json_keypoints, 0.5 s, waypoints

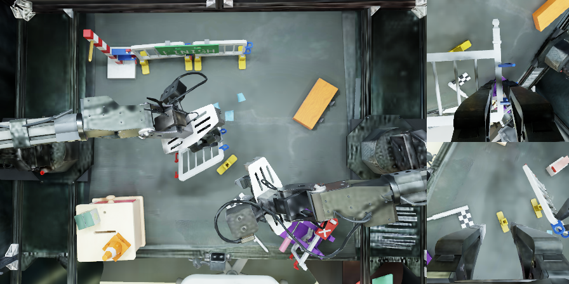R -87 -57 213, -5 51 -86, 91 38 17, 33. L 25 0 184, -11 -55 -83, 43 -77 46, 8. Camera 8 -8 853, 2 3 -100, 0 -100 -3
{"right": {"points": [-80.9, -117.8, 316.5, -111.2, -66.8, 208.9, -63.2, -46.6, 217.9]}, "left": {"points": [37.5, 66.7, 283.0, 30.6, -10.5, 190.4, 18.7, 10.8, 177.6]}}

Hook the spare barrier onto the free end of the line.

{"right": {"points": [-52.5, -74.2, 307.8, -63.1, -26.9, 194.9, -36.2, 10.3, 220.2]}, "left": {"points": [38.0, 106.0, 244.9, 32.3, 32.7, 149.6, 14.8, 41.6, 145.9]}}
